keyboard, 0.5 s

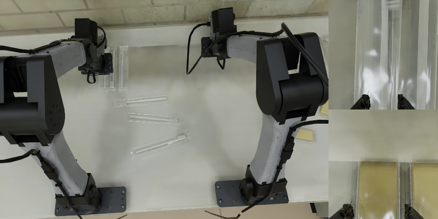R 162 668 528, -3 80 60, 100 0 5, 39. L -233 673 444, -2 92 38, 100 0 6, 22. Camera 702, -2 92 39, 100 2 0

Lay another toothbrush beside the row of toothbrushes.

R> a6 w5 i1 e2 x39 L> d28 r5 s26 i1 e18 z25
